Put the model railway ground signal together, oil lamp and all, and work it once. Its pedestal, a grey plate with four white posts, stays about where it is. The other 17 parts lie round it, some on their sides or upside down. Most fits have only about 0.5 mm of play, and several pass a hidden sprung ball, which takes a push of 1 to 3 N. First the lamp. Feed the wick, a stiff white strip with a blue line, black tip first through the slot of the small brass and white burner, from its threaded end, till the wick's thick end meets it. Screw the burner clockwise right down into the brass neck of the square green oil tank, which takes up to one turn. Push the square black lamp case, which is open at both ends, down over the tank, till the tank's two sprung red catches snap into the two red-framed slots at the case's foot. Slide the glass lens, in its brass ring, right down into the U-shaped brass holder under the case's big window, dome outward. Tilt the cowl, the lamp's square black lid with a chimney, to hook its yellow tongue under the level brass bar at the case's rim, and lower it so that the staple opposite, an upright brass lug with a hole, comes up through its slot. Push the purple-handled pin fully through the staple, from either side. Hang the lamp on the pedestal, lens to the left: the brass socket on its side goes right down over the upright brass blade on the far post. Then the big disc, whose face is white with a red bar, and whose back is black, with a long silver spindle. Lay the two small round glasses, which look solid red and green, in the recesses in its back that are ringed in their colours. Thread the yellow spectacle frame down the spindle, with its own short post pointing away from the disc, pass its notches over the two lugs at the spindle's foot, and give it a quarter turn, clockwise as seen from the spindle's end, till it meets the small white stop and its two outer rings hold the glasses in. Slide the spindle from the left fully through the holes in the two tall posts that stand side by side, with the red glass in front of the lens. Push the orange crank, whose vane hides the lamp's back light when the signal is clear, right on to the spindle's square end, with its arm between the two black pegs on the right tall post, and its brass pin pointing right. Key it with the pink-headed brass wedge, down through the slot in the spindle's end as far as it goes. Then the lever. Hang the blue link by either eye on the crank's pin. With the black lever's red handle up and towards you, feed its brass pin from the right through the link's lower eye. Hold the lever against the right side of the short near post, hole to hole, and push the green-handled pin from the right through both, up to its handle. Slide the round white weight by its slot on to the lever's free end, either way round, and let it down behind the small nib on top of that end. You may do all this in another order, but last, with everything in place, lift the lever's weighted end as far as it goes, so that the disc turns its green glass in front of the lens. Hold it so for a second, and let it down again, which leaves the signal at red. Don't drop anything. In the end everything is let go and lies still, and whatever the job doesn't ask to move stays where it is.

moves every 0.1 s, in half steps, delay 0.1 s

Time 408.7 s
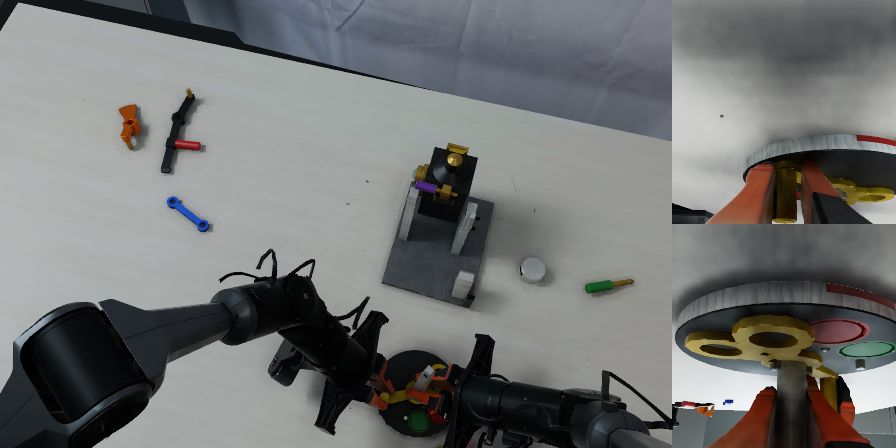C565 R525714293430565529462500407015 L511720285556577470544503590015

R494498491 L513494552507490496500
R491498490497496503490 L516494558510488498500
R488496486497496505490 L519494561510488498500
R486496485497494505490 L522494565512486497500
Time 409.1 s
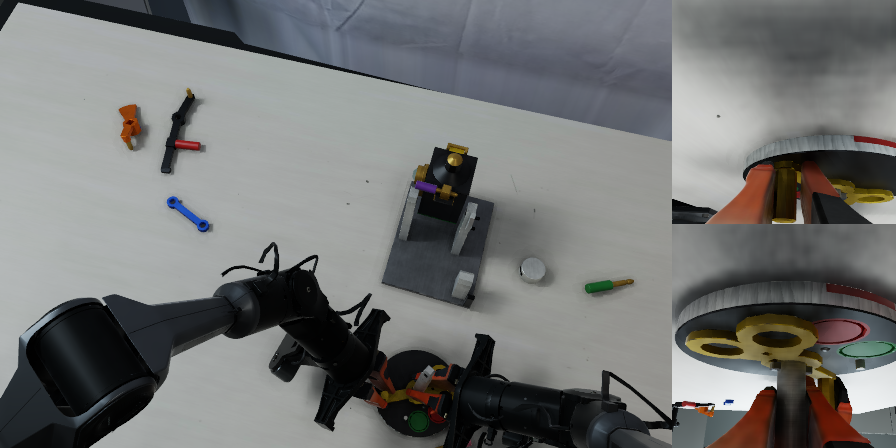C565 R525714293430565529462500407015 L512720286555577467546506589015

R484494483498494507490 L524494566513484495500
R481492482496492509490 L524494564513486495500
R477490481496492509490 L528494565513486495500
R474488477497490511490 L531492569513484495500
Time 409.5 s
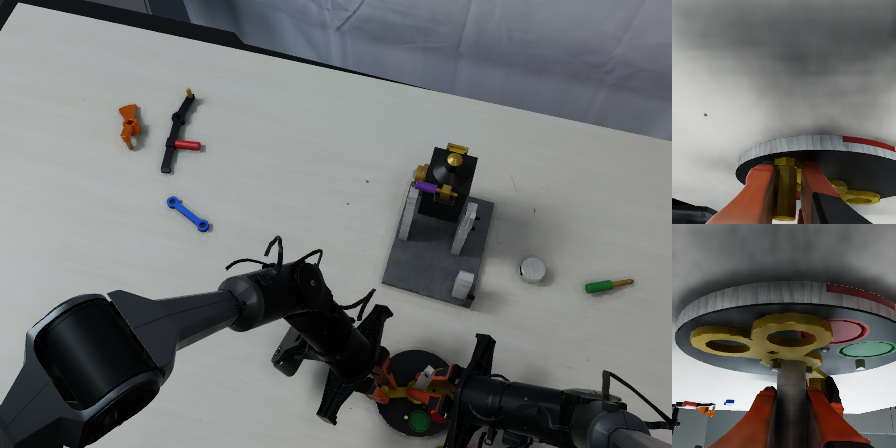C565 R525714293430565529462500408015 L512720287554577465547507588015

R470486476497490513490 L533492570515482494500
R467484475497488515490 L538494571517482494500
R463482474497488515490 L542492572517480494500
R458478473496486517490 L545492574517480492500
